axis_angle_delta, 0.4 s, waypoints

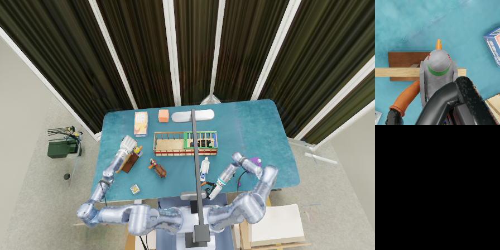R 186 -54 67, 43 57 -70, -89 16 -43, 29, tips -37 93 116, -58 118 140, -43 77 79, -57 76 66, -73 78 57. L 465 401 138, 10 14 -99, 86 -52 1, 49, tips 15 88 126, 34 136 143, 30 84 80, 44 81 69, 59 84 56. Camera -103 22 1354, 51 -1 -86, -6 -100 -2

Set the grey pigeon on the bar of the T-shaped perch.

right gripper: 3.5; thumb: 0.0 0.1 -0.1; index: 0.0 0.0 0.0; little: 0.0 0.0 0.0
left position: -0.1 0.0 -0.8; rotation: 0.79 -0.56 0.25 0.3; gripper: 0.0; thumb: 0.0 0.0 0.0; index: 0.0 -0.1 0.0
